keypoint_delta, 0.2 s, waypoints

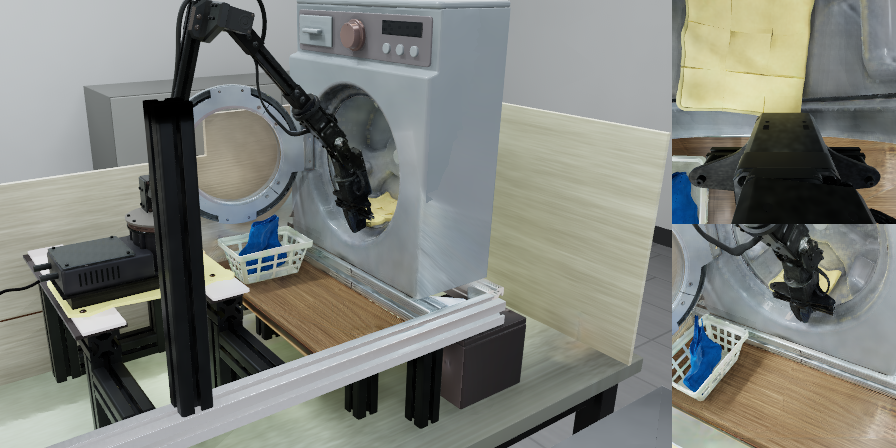R 40 383 1077, 27 95 18, 56 -1 -83, 0. Camera 497, 0 33 94, 100 0 0

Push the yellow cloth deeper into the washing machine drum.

R506499500498500501498500500
